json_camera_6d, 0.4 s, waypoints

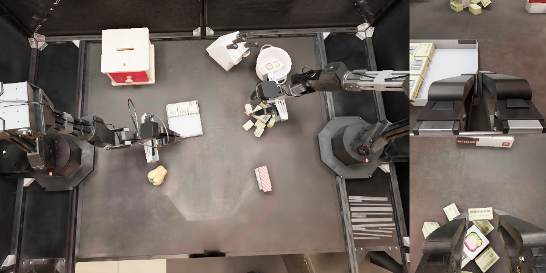R 149 -92 904, -72 29 63, -24 -96 17, 31. L -90 1 911, 89 -4 45, 15 96 -22, 1. Camera 917, 0 -22 -98
{"right": {"position": [0.149, -0.092, 0.904], "rotation": [-0.656, 0.032, -0.754, -0.241, -0.956, 0.169], "gripper": 0.031}, "left": {"position": [-0.090, 0.001, 0.911], "rotation": [0.420, -0.269, -0.867, 0.154, 0.962, -0.224], "gripper": 0.001}}

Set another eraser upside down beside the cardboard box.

{"right": {"position": [0.135, -0.091, 0.882], "rotation": [-0.742, 0.221, -0.633, -0.392, -0.909, 0.142], "gripper": 0.019}, "left": {"position": [-0.090, 0.001, 0.911], "rotation": [0.420, -0.268, -0.867, 0.154, 0.963, -0.223], "gripper": 0.000}}
